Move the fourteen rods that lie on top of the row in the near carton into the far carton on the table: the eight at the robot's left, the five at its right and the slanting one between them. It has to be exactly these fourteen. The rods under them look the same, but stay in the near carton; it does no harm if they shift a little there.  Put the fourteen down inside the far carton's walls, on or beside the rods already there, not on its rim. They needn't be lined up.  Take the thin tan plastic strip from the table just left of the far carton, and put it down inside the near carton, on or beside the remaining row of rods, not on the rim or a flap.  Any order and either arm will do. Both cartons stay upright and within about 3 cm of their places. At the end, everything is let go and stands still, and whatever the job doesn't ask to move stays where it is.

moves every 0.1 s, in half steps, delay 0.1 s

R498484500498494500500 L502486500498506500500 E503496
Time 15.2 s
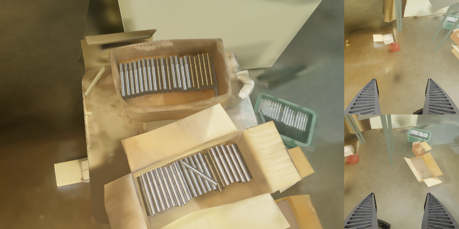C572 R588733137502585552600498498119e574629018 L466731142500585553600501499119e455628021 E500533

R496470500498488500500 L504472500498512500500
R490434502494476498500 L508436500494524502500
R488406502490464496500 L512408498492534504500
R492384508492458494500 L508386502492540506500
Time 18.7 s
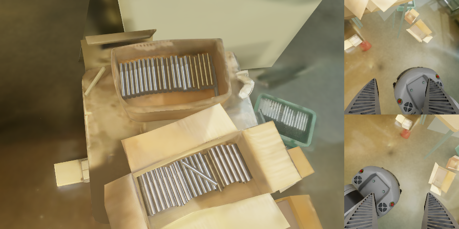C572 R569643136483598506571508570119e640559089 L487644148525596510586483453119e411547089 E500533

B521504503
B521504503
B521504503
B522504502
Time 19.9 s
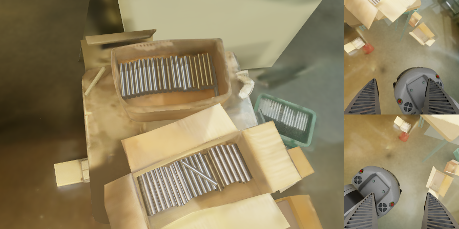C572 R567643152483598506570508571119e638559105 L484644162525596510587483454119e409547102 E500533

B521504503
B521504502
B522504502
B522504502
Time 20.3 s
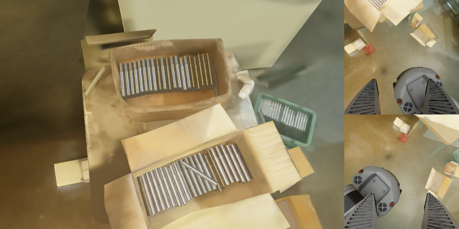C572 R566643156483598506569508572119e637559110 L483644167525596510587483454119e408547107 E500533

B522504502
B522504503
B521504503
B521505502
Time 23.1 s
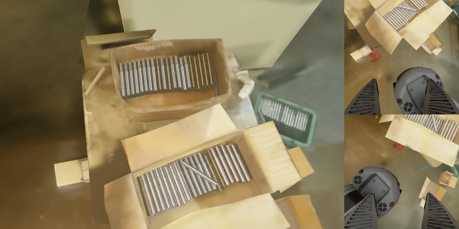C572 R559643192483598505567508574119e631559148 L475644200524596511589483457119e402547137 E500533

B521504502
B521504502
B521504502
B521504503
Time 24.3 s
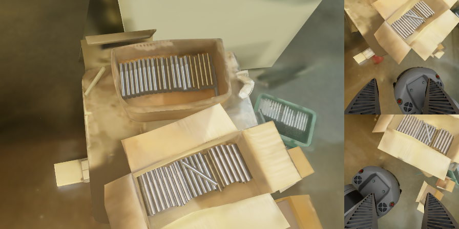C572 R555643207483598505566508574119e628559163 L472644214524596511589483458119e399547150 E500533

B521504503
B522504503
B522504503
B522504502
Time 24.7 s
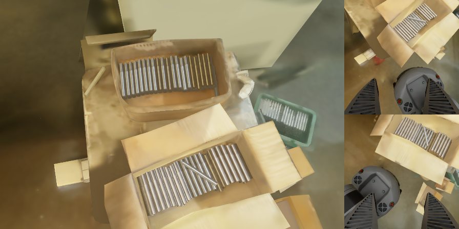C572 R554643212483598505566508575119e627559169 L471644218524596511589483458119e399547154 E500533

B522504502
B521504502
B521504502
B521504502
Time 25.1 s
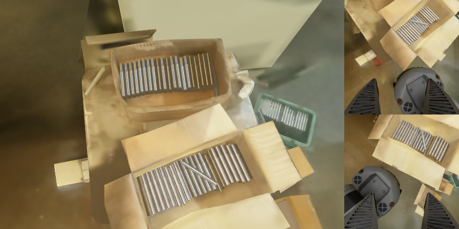C572 R553643217483598505566508575119e626559174 L470644223524596511589483459119e398547159 E500533

B521504502
B521504503
B521505503
B522505503
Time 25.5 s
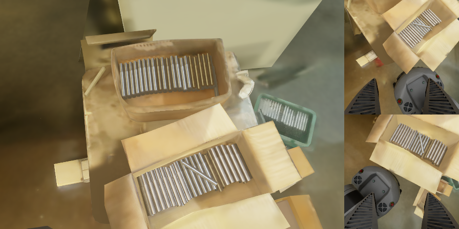C572 R552643222483598505565508575119e625559179 L468644227524596511590483459119e397547163 E500533

B522505502
B522504502
B522504502
B521504502
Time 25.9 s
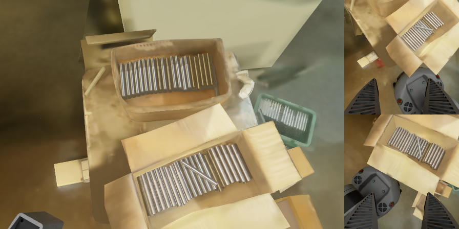C572 R550643227483598505565508576119e624559185 L467644232524596512590483459119e396547167 E500533

B521504502
B521504503
B521504503
B522504503
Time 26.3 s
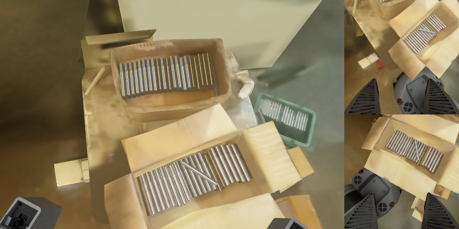C572 R549643232483598505565508576119e623559190 L466644237524596512590483460119e395547172 E500533

B522504502
B522504502
B522504502
B521504502
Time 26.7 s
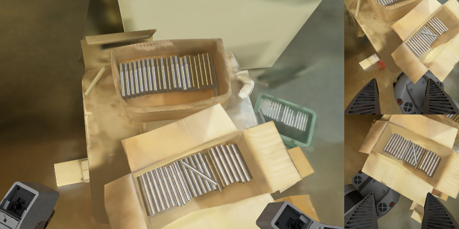C572 R548643237483598505564508576119e622559195 L464644241524596512590483460119e394547176 E500533

B521504502
B521504503
B521504503
B522504503
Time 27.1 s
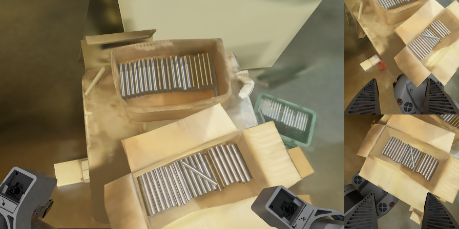C572 R547643241483598505564508576119e621559200 L463644246524596512590483461119e393547180 E500533

B522504502
B522504502
B522505502
B521505502
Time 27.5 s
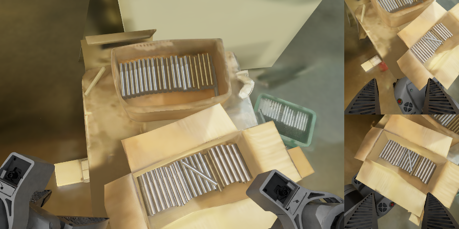C572 R545643246483598505564508577119e619559206 L462644250524596512590483461119e391547185 E500533

B521505503
B521504503
B521504503
B521504502
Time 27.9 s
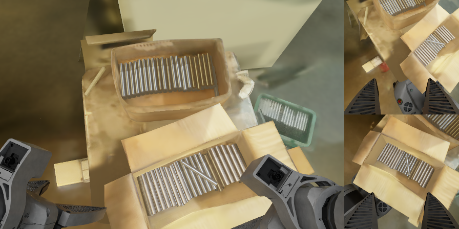C572 R544643251483598505563508577119e618559211 L460644255524596512591483461119e390547189 E500533

B522504502
B522504502
B522504502
B522504502
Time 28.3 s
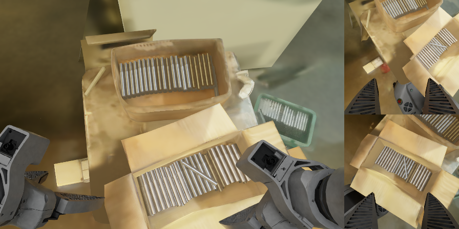C572 R542643256483598504563508577119e617559216 L459644260524596512591483462119e389547193 E500533

B517504502
B511503501
B507503501
hold
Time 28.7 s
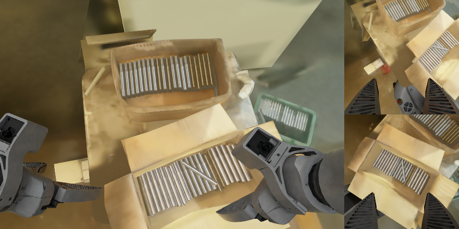C572 R541643260483598504563508577119e616559220 L458644263524596512591483462119e388547196 E500533

hold
hold
hold
hold
R491512505500498498460
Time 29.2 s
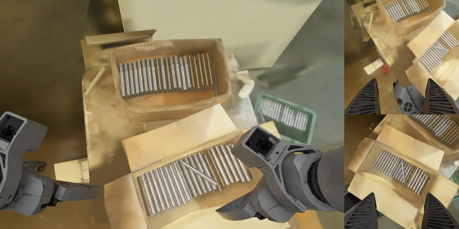C572 R541643260483598504563508577119e615560221 L458644263524596512591483462119e388547197 E500533

R485524513500496496460
R476542520499494492460
R467554525499490490460e447498545
R463558527499488490462e441496546
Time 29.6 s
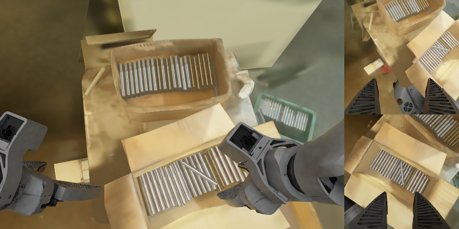C572 R538652263488599503560505580041e609561226 L458644263524596512591483462119e388547197 E500533

R456546534501490492486
R465558525501492492500
R471570513499492492500
R480584504498494496500e462522514
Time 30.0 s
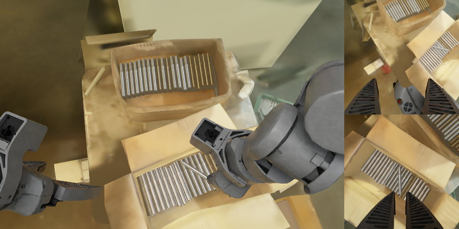C572 R532662270494600504555500583026e599564233 L458644263524596512591483462119e388547197 E500533

R484594498e477522506
R485566505
R490546499
R496526496
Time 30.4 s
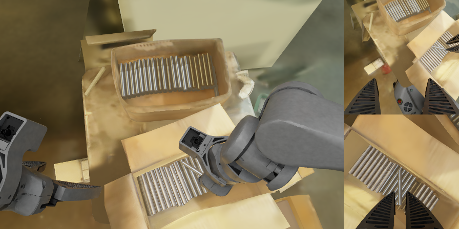C572 R530676270494600503554500584026e595567234 L458644263524596512591483462119e388547197 E500533

R498510496e496492504
R498504500e495488506
R493496505
R496498502
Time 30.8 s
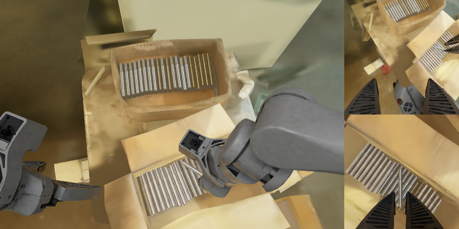C572 R530678270494600503554501584026e595568234 L458644263524596512591483462119e388547197 E500533

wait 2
R494510501
R490518503
R489522505
R492522503e481486512
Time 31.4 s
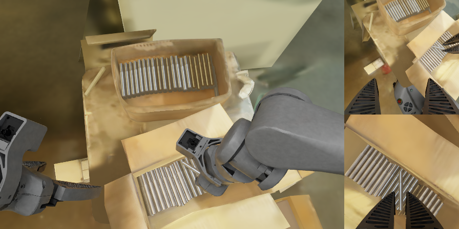C572 R528680271494600503554501584026e593568235 L458644263524596512591483462119e388547197 E500533

R494518503e483478512
R486500517502500500500
R493502507
R498506498
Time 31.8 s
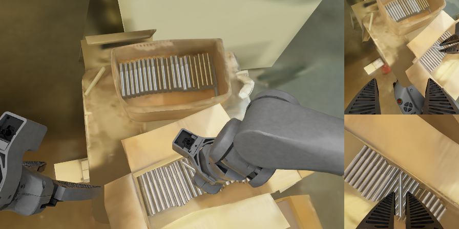C572 R527683272494600503554501584026e591566236 L458644263524596512591483462119e388547197 E500533

R500506498498500500495
R500504498498500500495e495480506
R504504498500500498490e497480506
R497494506502500500490
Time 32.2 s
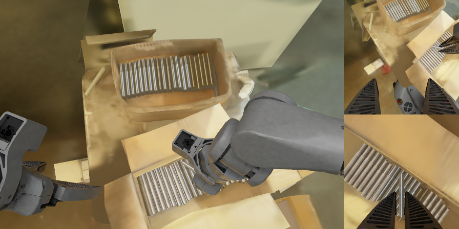C572 R527684271495600502554501584017e590565237 L458644263524596512591483462119e388547197 E500533

R498498502500500500492
R502502498500500500495
R504502498500500500495
R504500498500500500495
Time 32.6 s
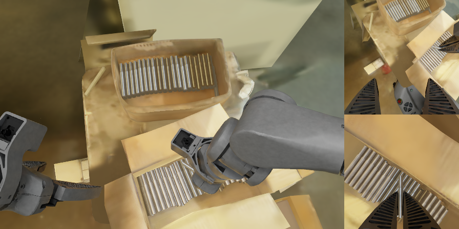C572 R527683271494600502554501584011e590564237 L458644263524596512591483462119e388547197 E500533

R502500500500500500505
hold
hold
hold
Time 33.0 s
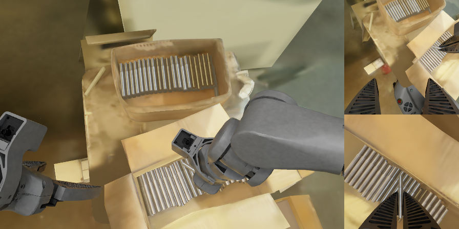C572 R527683271494600502554501584011e591563237 L458644263524596512591483462119e388547197 E500533

R498486496
R499470492
R501432486500504502500
R508400483502508502500
R502382504507524511500
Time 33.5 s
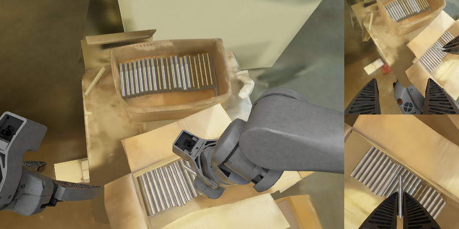C572 R527672267494600502557502582011e595558235 L458644263524596512591483462119e388547197 E500533

R496376524512540517500
R476416584514546520500
R463460627512544517500
R456486642512542517500
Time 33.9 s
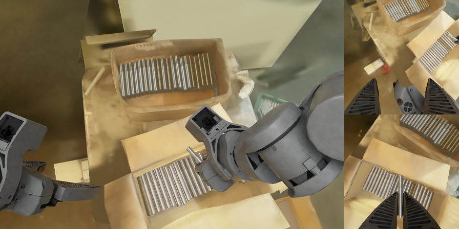C572 R524656281484598513578504563011e600551233 L458644263524596512591483462119e388547197 E500533

R450498638510540517500
R448504636508540517500
R446504635508540519500e440550522
R445506633510540519500e434556520
